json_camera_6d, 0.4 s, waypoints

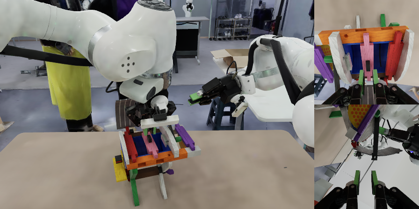R 123 -18 796, -89 35 -30, 8 -53 -85, 25. L -21 70 656, -6 76 64, -96 13 -24, 18. Camera 567, -2 -90 -44
{"right": {"position": [0.123, -0.018, 0.796], "rotation": [0.450, 0.778, -0.438, 0.083, -0.525, -0.847], "gripper": 0.025}, "left": {"position": [-0.021, 0.070, 0.656], "rotation": [0.264, 0.635, -0.727, -0.963, 0.126, -0.239], "gripper": 0.018}}

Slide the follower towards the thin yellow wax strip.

{"right": {"position": [0.123, -0.018, 0.796], "rotation": [0.451, 0.778, -0.438, 0.084, -0.525, -0.847], "gripper": 0.024}, "left": {"position": [-0.022, 0.083, 0.667], "rotation": [0.264, 0.637, -0.725, -0.963, 0.128, -0.239], "gripper": 0.017}}
